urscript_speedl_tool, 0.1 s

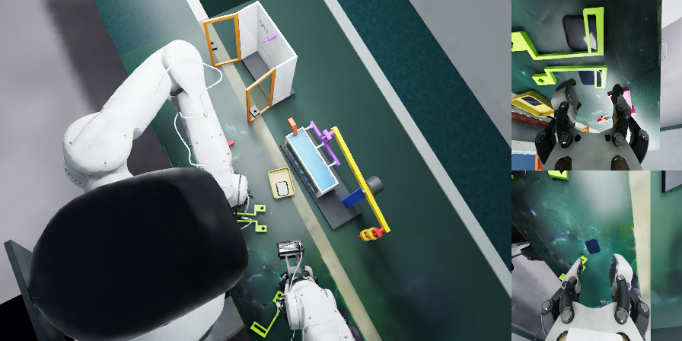R 113 1106 -41, -3 97 25, 99 0 13, 50. L -83 1177 179, -3 100 0, -100 -3 7, 60. Camera 1213, 0 97 23, 100 0 0

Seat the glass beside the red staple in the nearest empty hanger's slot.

speedl(in_tool([0.000, 0.000, 0.000, 0.00, 0.00, 0.00]), a=5) # right
rq_move(151) # right
speedl(in_tool([0.009, -0.027, 0.021, -0.02, -0.02, 0.02]), a=5) # left
rq_move(124) # left
